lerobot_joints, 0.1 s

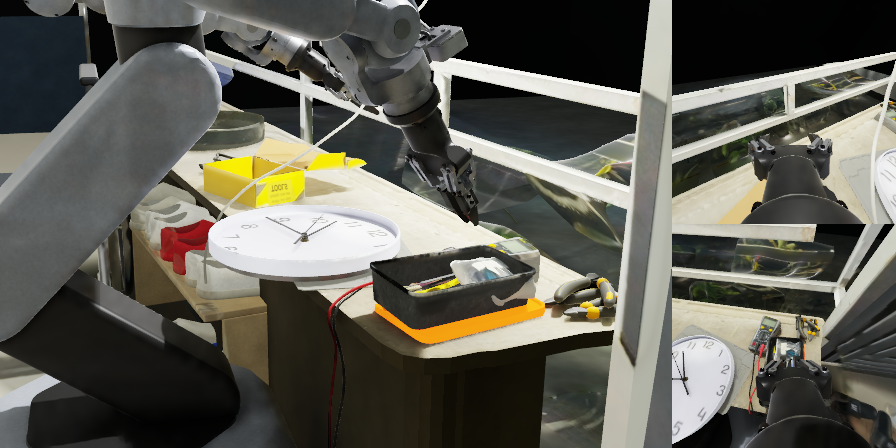R joints -94 39 29 116 45 -42 0, 344 -305 131, 51 16 -84, 32 -95 1, 17. L joints 93 -60 -42 -108 -21 22 17, 424 324 170, 79 -23 -57, -29 -96 -1, 90. Camera -113 -1312 444, 26 92 -28, 96 -27 0
{"right_j1.pos": -94.0, "right_j2.pos": 38.6, "right_j3.pos": 28.9, "right_j4.pos": 116.5, "right_j5.pos": 45.3, "right_j6.pos": -42.1, "right_j7.pos": 0.3, "right_grip.pos": 18, "left_j1.pos": 92.9, "left_j2.pos": -59.7, "left_j3.pos": -42.4, "left_j4.pos": -107.8, "left_j5.pos": -21.4, "left_j6.pos": 22.2, "left_j7.pos": 16.8, "left_grip.pos": 100}

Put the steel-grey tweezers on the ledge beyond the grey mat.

{"right_j1.pos": -89.4, "right_j2.pos": 28.8, "right_j3.pos": 19.2, "right_j4.pos": 117.5, "right_j5.pos": 57.2, "right_j6.pos": -41.7, "right_j7.pos": 9.2, "right_grip.pos": 17, "left_j1.pos": 92.9, "left_j2.pos": -59.7, "left_j3.pos": -42.4, "left_j4.pos": -107.8, "left_j5.pos": -21.4, "left_j6.pos": 22.2, "left_j7.pos": 16.8, "left_grip.pos": 100}
